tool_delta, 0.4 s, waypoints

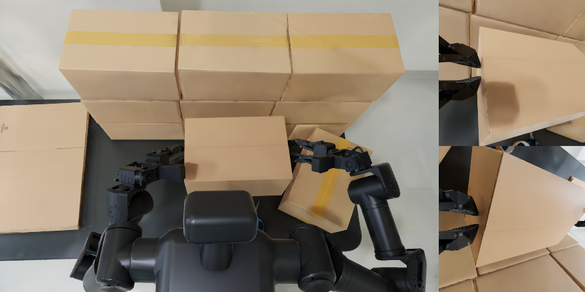R 270 1066 391, -65 66 39, -3 -53 85, 18. L -112 1066 372, 47 71 52, 4 57 -82, 18. Camera 1444, 2 94 35, 100 -2 0

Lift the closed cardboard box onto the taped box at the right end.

R507497498501502499501 L511501503499503501499
